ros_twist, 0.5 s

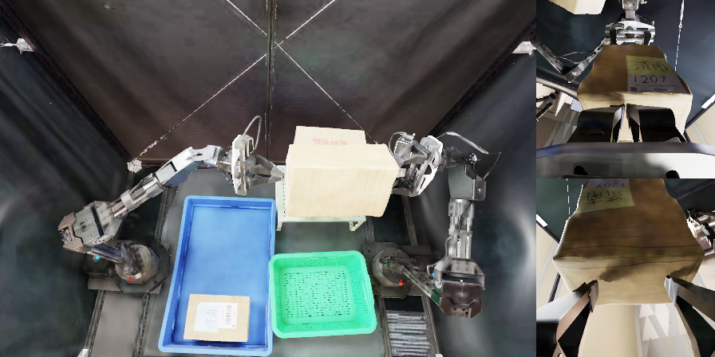R 120 -268 571, -27 96 12, -42 -1 -91, 64. L 125 -24 554, -23 -97 12, 45 0 89, 0. Camera -166 8 1139, 44 -1 -90, 1 -100 2

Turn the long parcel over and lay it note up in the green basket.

right_twist: {linear: {x: -0.057, y: 0.046, z: -0.049}, angular: {x: 0.03, y: -0.67, z: 0.07}}
right_gripper: {position: 0.064}
left_twist: {linear: {x: -0.051, y: 0.046, z: -0.053}, angular: {x: -0.02, y: -0.68, z: -0.13}}
left_gripper: {position: 0.000}
